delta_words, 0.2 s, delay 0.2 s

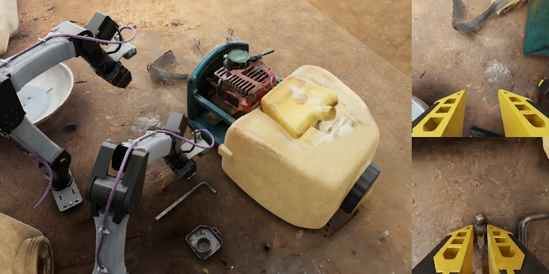R -61 973 596, 26 94 20, 61 0 -79, 17. L -268 788 812, 25 91 32, 78 1 -63, 47. Camera 986, 0 80 60, 100 0 0

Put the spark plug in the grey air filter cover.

R right 9 up 75 near 33 cw 11 close 17 L close 1
